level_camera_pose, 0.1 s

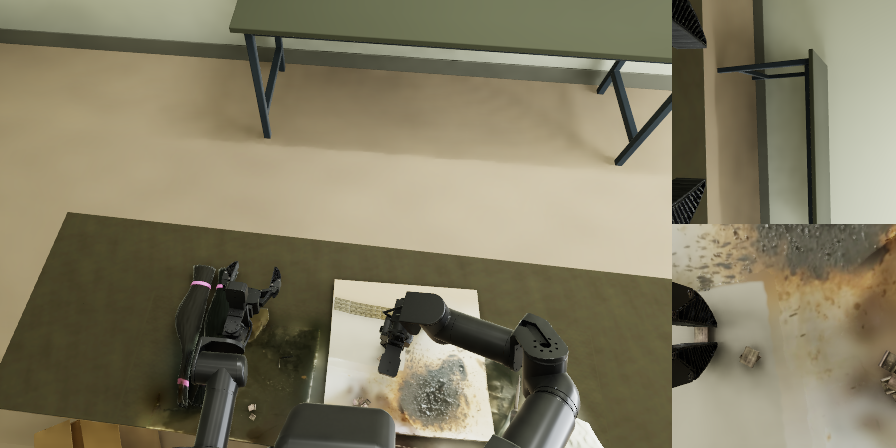R 168 1336 361, 0 100 1, -95 0 31, 13. L -219 1226 567, 14 26 96, 99 1 -15, 105. Camera 1374, 1 87 50, 100 -1 0
R542834340500600501405500531013 L445806392514526596599501485105

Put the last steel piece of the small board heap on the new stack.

R542834340500600501405500531004
